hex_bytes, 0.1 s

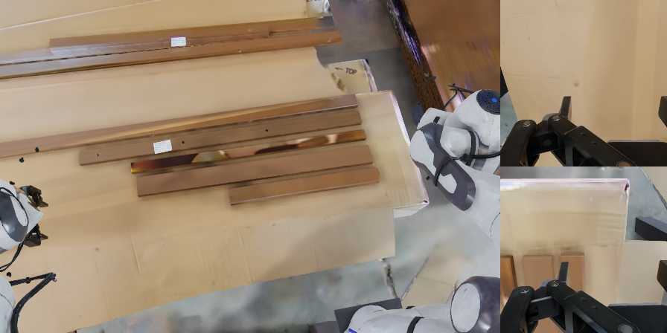R 492 1046 407, 0 100 0, 16 0 -99, 85. L -552 1050 241, 0 100 0, -17 0 99, 84. Camera 1260, 0 93 36, 100 0 0

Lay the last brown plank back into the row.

8008008008008008000808008008008008008000B6
